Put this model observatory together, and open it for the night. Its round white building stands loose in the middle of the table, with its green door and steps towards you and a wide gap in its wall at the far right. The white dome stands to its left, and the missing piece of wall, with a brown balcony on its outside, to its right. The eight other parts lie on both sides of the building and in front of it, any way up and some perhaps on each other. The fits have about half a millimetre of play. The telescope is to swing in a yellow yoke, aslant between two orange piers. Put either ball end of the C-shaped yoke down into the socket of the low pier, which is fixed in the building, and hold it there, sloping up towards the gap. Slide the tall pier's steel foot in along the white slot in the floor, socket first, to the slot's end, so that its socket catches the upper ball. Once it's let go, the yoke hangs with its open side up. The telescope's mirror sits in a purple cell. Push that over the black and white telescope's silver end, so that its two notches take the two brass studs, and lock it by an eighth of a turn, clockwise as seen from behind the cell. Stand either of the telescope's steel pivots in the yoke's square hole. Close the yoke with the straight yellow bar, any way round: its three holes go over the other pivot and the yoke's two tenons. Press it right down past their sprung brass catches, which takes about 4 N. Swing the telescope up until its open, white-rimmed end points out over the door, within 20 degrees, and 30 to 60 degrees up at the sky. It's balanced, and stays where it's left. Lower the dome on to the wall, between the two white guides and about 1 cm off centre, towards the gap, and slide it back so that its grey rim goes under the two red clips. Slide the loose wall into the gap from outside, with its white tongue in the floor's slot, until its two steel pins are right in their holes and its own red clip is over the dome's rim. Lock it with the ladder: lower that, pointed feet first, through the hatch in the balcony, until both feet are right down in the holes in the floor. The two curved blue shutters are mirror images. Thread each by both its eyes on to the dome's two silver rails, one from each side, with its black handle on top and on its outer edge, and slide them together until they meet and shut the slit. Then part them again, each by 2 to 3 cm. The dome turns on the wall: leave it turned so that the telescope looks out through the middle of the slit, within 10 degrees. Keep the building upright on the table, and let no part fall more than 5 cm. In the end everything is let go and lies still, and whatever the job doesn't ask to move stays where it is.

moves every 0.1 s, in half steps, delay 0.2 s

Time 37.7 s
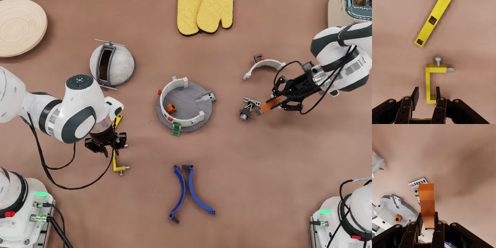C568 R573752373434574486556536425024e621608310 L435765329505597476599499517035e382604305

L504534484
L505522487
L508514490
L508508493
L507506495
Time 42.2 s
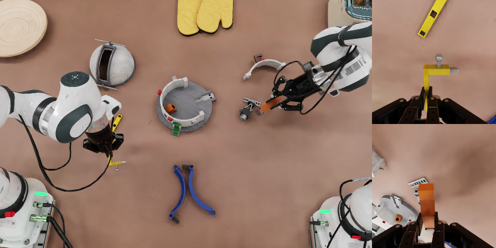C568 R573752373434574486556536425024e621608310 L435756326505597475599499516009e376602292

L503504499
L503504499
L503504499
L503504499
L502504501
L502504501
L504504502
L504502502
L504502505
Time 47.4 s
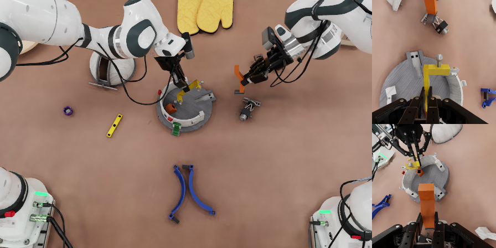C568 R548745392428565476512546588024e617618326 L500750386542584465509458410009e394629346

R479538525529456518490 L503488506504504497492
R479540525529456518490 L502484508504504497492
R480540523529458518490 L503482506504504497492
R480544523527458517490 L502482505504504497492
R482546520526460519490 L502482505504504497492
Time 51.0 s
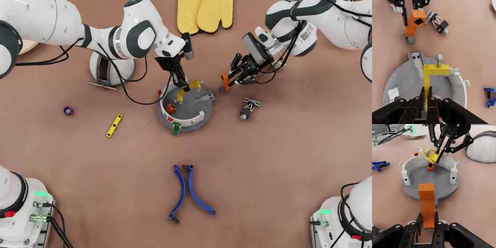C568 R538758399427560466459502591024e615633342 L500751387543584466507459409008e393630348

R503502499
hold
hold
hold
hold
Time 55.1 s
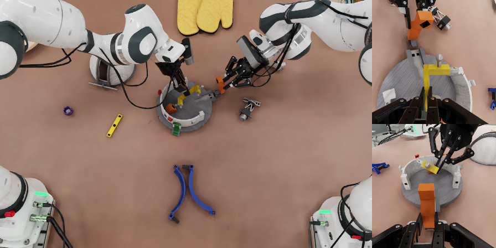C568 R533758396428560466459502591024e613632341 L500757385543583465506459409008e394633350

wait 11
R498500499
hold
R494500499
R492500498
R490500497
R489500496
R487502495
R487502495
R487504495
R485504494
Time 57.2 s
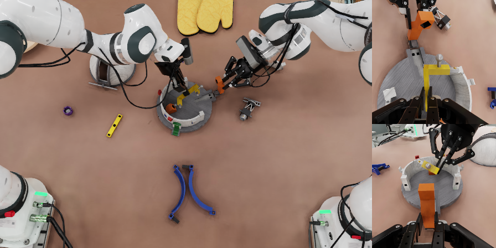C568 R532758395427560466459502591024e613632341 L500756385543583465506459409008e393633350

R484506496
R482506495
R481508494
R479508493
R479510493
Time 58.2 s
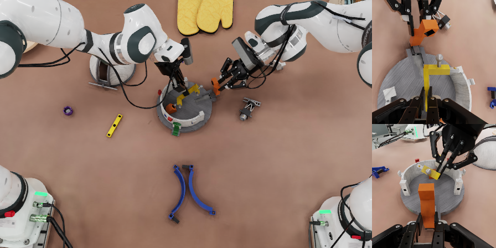C568 R528757393427559465458501591024e612632341 L500756385543583465506459409008e393633350

R484512496
R486512497
R488512498
R491512500
R493510501
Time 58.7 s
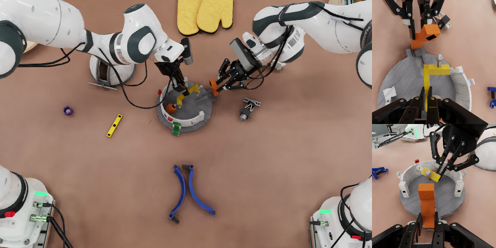C568 R526758392427559466458501591024e611632341 L500756385543583465506459409008e393633350

R495508502
R498504504
hold
hold
hold
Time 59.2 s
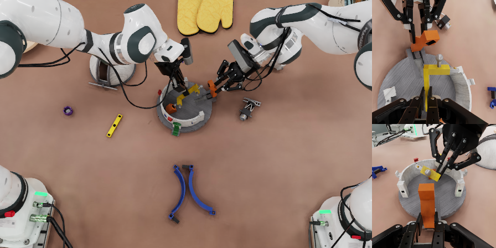C568 R525759392428560466458501591024e611633341 L500756385543583465506459409008e393633350

hold
hold
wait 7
R501500503502500501514
R501500503502500501513
R501500503502500501513
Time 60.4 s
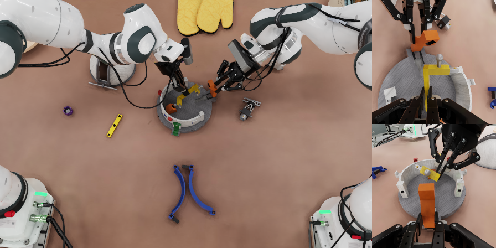C568 R525759392428560466459502591024e611633341 L500756385543583465506459409008e393633350

R500500500502498501507
hold
R501498494
R501498494
R501498494
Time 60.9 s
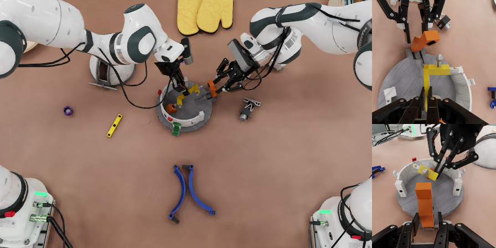C568 R525759393428560467459501591037e611633341 L500756385543583465506459409008e393633350

R501498494
R501498494
R501498494
R503496495
R505494496
R513488501
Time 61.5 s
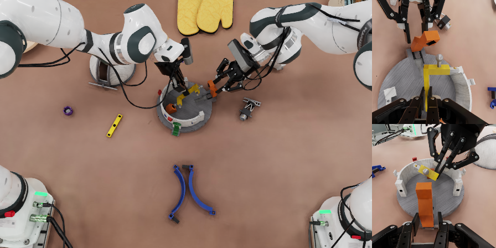C568 R525759393428560467459501591037e611633341 L500756385543583465506459409008e393633350

R524480506
R536470513499500497500
R548462520500500496500
R549464518505502487500
R544472515509504480500
R528492504511504472500
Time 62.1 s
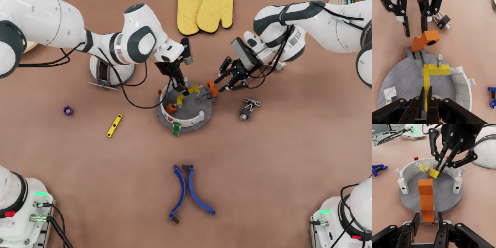C568 R529758395428561466458500591037e612632341 L500756385543583465506459409008e393633350

R516514493514506467500
R508516486511504472500
R503520481509504475500
R506518485506504481500
R512516491506506485500
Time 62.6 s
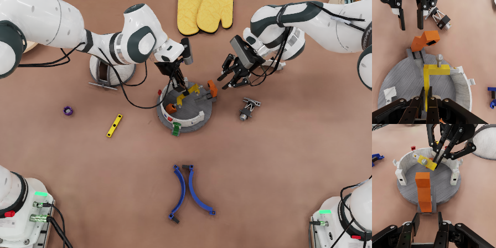C568 R531759397436571471458499591037e610630338 L500756385543583465506459409008e393633350

R513510493505506487500
R513508493503506490464
R510508494500506491464
R507510495500504491465
R505510496502504492480
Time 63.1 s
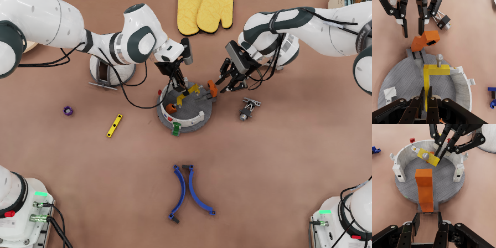C568 R530763395439574473458499591028e608630337 L500756385543583465506459409008e393633350

R504512497501504494500
R504516497501504494500
R504514500501506494500
R504512500501506494500
R504508500501506494499
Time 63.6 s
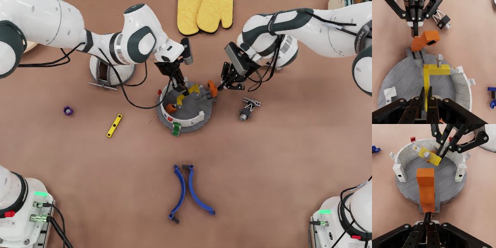C568 R530764394440575473458499591001e607630337 L500756385543583465506459409008e393633350

R504506502500504496499
R504506502500504496499
R504506502500504496499
R504506502500504496499
R503504499
hold
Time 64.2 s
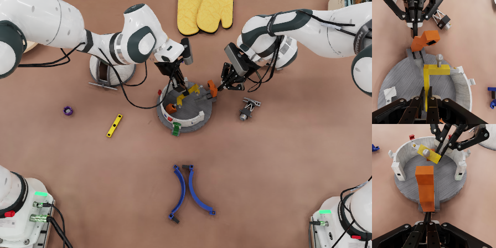C568 R530765394440576474459499591001e607630337 L500756385543583465506459409008e393633350

hold
hold
R502496501
hold
hold
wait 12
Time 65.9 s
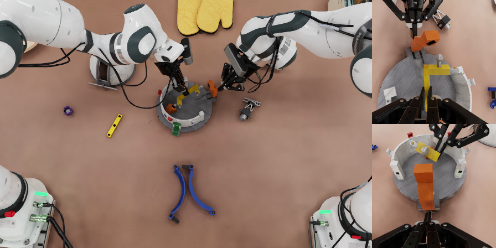C568 R530765395441577474460500592001e606630337 L500756385543583465506459409008e393633350

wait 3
R500500496 L500500500
R498500495 L498502499
R497500494 L495504497
R493500492 L491508495
R489500491 L489510494
R487500491 L486510492
R487500491 L484510491
R484502491 L484508491
R484502491 L482506490
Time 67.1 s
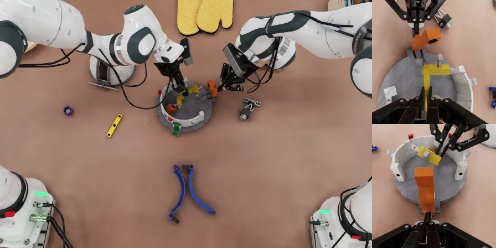C568 R529765394441576474460500592001e606630337 L499757385543583465507459409008e393633350

R483502493 L482506490
R482502495 L481508489
R482504495 L479508488
R481504497 L479508488
R480504498 L478508490
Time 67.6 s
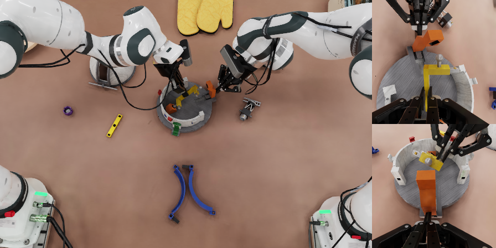C568 R527765392441576473459501591001e605630336 L499758385543583465508458409008e393633350

R480504498 L478508490
R480504498 L478508490
R480506498 L478508490
R479506500 L479508488
R479506500 L479508488
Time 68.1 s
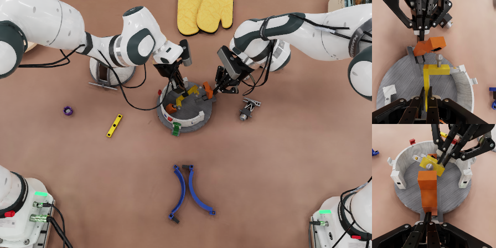C568 R524764390441576472459501591001e605630336 L499758385544583466508458409008e393633350

R479506500 L479508488
R481506501 L479508488
R483506502 L479508488
R483506502 L479508488
R481506501 L479508488
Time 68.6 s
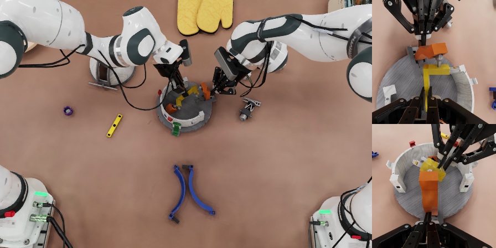C568 R522764389442576472458501591001e604630336 L499758385544583466508458409008e393633350

R479506500 L479508488
R478506499 L479508488
R474506497 L478508490
R472506496 L478508490
R469506494 L478508490
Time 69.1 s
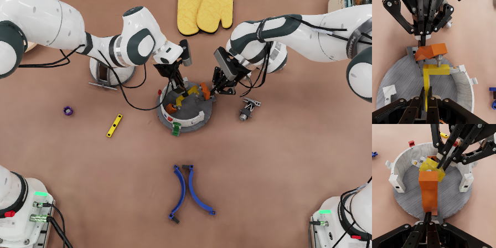C568 R522764389442577473459501591001e604630336 L499758385544583466507458409009e393633350

R467506493 L478508490
R465504492 L478508490
R464504491 L478508490
R462504490 L478508490
R463504489 L478508490
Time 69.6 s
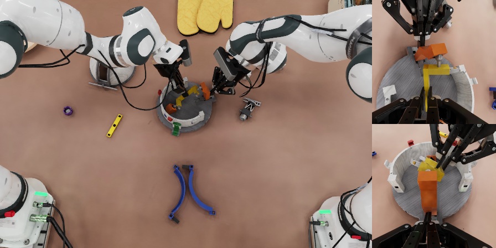C568 R522765390442577474459501591001e603630336 L499758385544583466507458409009e393633350

R463504489 L478508490
R463504489 L478508490
R463504489 L478508490
R463504489 L478508490
R463504489 L478508490
R463504489 L478508490
R465504490 L478508490
R465504490 L478508490
R467504489 L478508490
R469504490 L478508490
R473502492 L478508490
R479502493 L478508490
R485502494499502502499 L478508490
R490502497 L478508490
R495502497 L478510490
R500500500500500500499 L479512488
R502500501 L479512488
R504500500 L479514488
L479514488
L479514488
L479514488
L479514488
L479514488
L479514488
L479514488
L479514488
L479514488
L479514488
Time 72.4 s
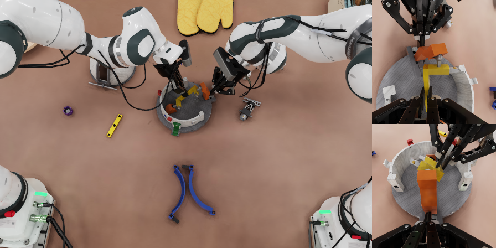C568 R522765390442577474459501591001e603630335 L499758385544583466507459409009e393633350

L479514488
R498500499 L479514488
L479514488
R495500497 L479514488
R494500499 L479514488
R492500498 L479514488
R490500497 L479514488
R489500496 L479514488
R489500496 L479514488
R489500496 L479514488
R489502499 L479514488
R489502499 L479514488
R491502500 L479514488
R491502500 L479514488
R491502500 L479514488
R491502500 L479514488
R491502500 L479514488
R494502499 L479514488
R494502499 L479514488
R498500499 L479514488
R500500500 L479514488
R503500499 L479514488
R504500500 L479516488
L479516488
L479518488
L479518488
L479520488
L479520488
L479520488
L479520488
L479520488
L479520488
L479520488
L479520488
R503498504 L479520488
R503498504 L479520488
R503500504 L479520488
L479520488
L479520488
L479520488
R499500502 L479520488
L479518488
R494500499 L479518488
R492500498 L479518488
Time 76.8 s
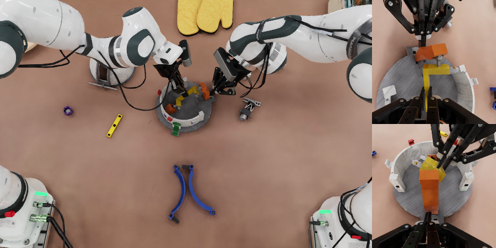C568 R522765389442578474459500591001e603629335 L499759385544583466508459409009e393633350

R490500497 L479518488
R489500496 L479518488
R489500496 L479518488
R487502495 L479518488
R487502495 L479518488
R487502495 L479518488
R487500495 L479518488
R487500495 L479518488
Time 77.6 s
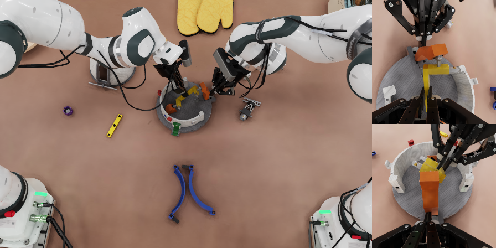C568 R522765389442578474459500591001e603629335 L499759385544583466508459409009e393633350

R487500495 L479518488
R487500495 L479518488
R487500495 L479518488
R487500495 L479518488
R487500495 L479518488
R487500495 L479518488
R489500496 L479518488
R491500495 L479518488
R496500498 L479518488
R502500501 L479518488
R504500500 L479518488
R506500501 L479520488
R506500501 L479520488
R506500501 L479522488
R506500501 L479522488
R506500501 L479522488
R506500501 L479522488
R506500501 L479522488
R506500501 L479522488
R506500501 L479522488
R506500501 L479522488
R505500503 L479522488
R504500502 L479522488
L479522488
L479522488
L479522488
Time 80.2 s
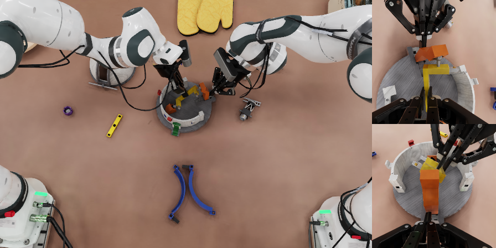C568 R522765389442577474460501591001e603629335 L499759385544583466508459409009e393633350

L479522488
R498500499 L479522488
R496500500 L479522488
R492500498 L479522488
R490500497 L479522488
R489500496 L479522488
R487500495 L479522488
R486500497 L479522488
R486500497 L479522488
R488500498 L479522488
R489500499 L479522488
R488500500 L479522488
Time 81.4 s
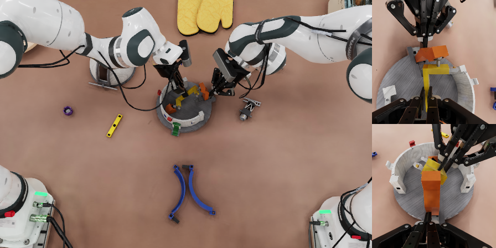C568 R521765388442577474459500591001e603629335 L499759385544583466508459409009e393633350

R488500500 L479522488
R490500501 L479522488
R492502502 L479522488
R495502504 L479522488
R495502504 L479522488
R495502504 L479522488
R495502504 L479522488
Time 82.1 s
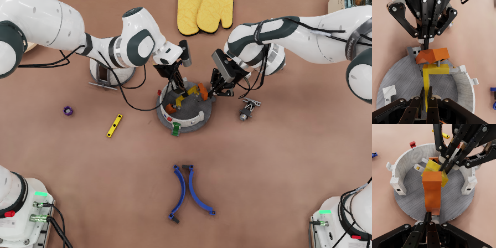C568 R520764388442577473458500591001e603629335 L499759385544583466508459409009e393633350

R496502503 L479522488
R496502503 L479522488
L479522488
R496502500 L479522488
R496502500 L479522488
R494502499 L479522488
R491502500 L479522488
R488502498 L479522488
R486502497 L479522488
R482502495 L479522488
R482500492 L479522488
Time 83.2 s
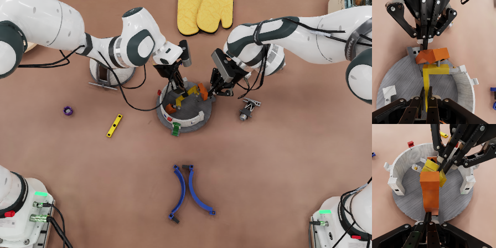C568 R520765388443578474460500591001e603629335 L499759385544583466508459409009e393633350

R480500491 L479522488
R476500489 L479522488
R475500488 L479522488
R473500487 L479522488
R471500486 L479522488
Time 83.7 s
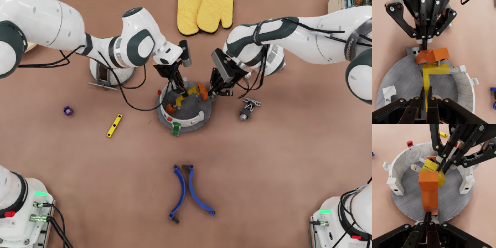C568 R520765389443578475460500592001e602629335 L499759385544583466508459409009e393633350

R468500484 L479522488
R468500484 L479522488
R468500484 L479522488
R468500483 L479522488
R468500483 L479522488
R468500483 L479522488
R468500483 L479522488
R468500483 L479522488
R468500483 L479522488
R468500483 L479522488
R468500483 L479522488
R467500482 L479522488
R467500482 L479522488
R467500482 L479522488
R465500481 L479522488
R465500481 L479522488
R465500481 L479522488
R465500481 L479522488
R465500481 L479522488
R465500481 L479522488
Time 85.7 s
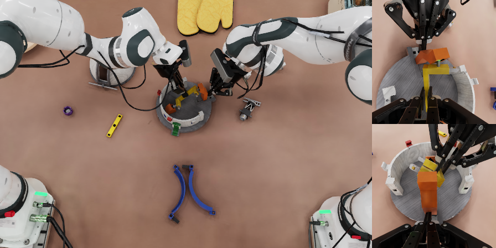C568 R519765389443579476460499592001e602629335 L499759385544583466508459409009e393633350

R465500481 L479522488
R465500481 L480522487
R465500481 L479522488
R465500481 L480522487
R465500481 L479522488
R467500482 L479522488
R468500483 L480522487
R475500486499498502499 L481520489497502501492
R481500489 L481518489
R486500492 L484516491498502504492
R492500493 L486512492
R494500494 L486512492
R499500497500500500499 L488510493497500505492
R504500500 L491506495499500506492
L491506495499500506492
R506500501 L493502496498500508492
R508500502 L495500497498500508492
R508500502 L496498498498500508492
R508500502 L496496498500500509492
R508500502 L496496498500500509492
R508500502 L496496498500500509492
R508500502 L496496498500500509492
R508500502 L496496498499502506492
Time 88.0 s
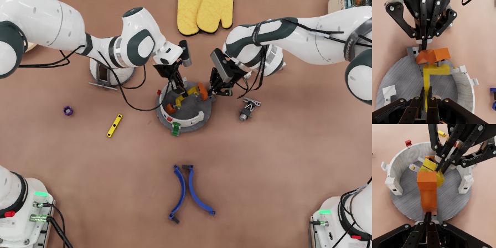C568 R519765389443579476460499592001e602629335 L499759385544583466509459409009e393633350

R508500502 L498496499499502506492
R506500501 L498496499499502506492
R505500498
R504500497
R502500496
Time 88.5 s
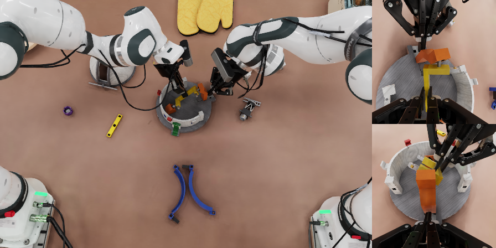C568 R520765390443579476461499592001e602629335 L498759385542584466510458410009e394633350

R502500496
R502500496
R502500496
R502500496
R502500496
R502500496
R502500496
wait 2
L500500500
L498500499
L496500498501498498492
L495502497
L493502496502498496492
L489502496503496495492
L487504495504496493492
L485504494504496493492
L482506492505498491492
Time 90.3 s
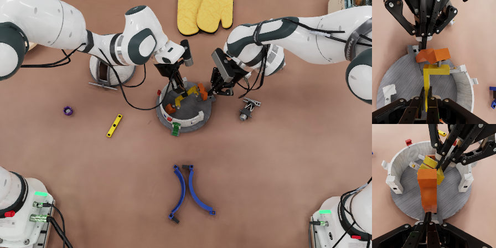C568 R520765389443578476460499592001e603629335 L498758385541585466510459409009e394633349

L480506491503498490492
L480506491501498489492
L479506493501498489492
L479506493500498491492
L480506491501500494492
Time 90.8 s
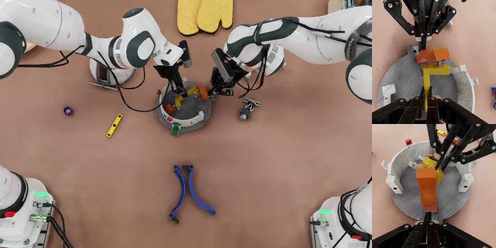C568 R520765389443578476460499592001e603629335 L498759385543585468510461409009e393632349

L480506491
L480506491
L480506491
L480506491
L483506493
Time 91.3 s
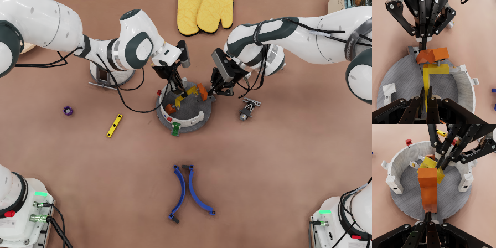C568 R520765389443578476460499592001e603629335 L498759385545584469510461408009e392632350

L490502497
hold
hold
hold
hold
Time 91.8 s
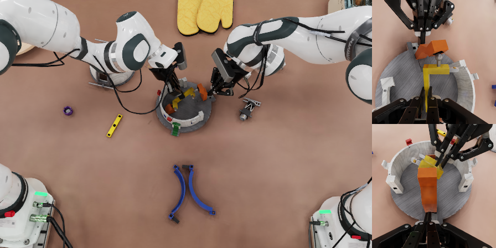C568 R520765389443579476460499592001e603629335 L496760384546583469509461408009e391631350

R497500501
R495500502496500503499
R492500502
R487500502495498504499
R485502503497500505499
R482502504
R479502505
R477502505
R475504504
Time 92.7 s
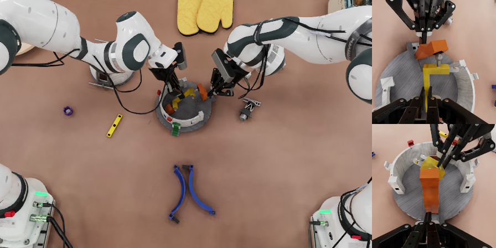C568 R520765388443578474460500591001e603629335 L496760384546583469509461408009e391631350

R475504504
R474504506
R476504507
R476506507
R477506508
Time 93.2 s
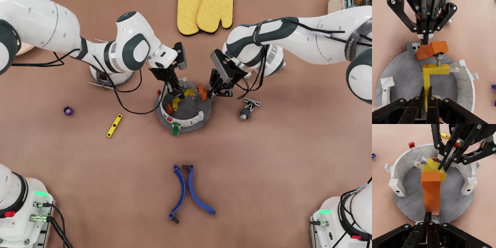C568 R519764387443578474459500591001e603629335 L496760384546583469509461408009e391631349

R479506509
R479506509
R479506509
R479506509
R481508510
R485508510
R489508508
